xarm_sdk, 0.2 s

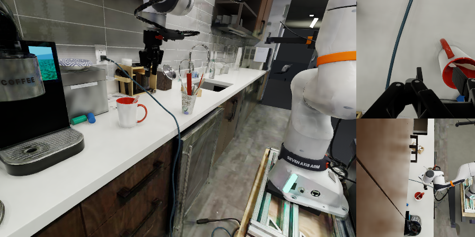R 588 64 428, 7 -5 -100, -12 99 -5, 46. Camera 91 629 554, 47 -78 -40, -83 -55 9
arm.set_servo_cartesian([588.4, 64.2, 427.7, -176.9, 3.7, -172.6])
arm.set_gripper_position(446)

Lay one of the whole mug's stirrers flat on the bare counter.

arm.set_servo_cartesian([599.3, 87.5, 423.0, -178.3, 2.0, -165.8])
arm.set_gripper_position(441)
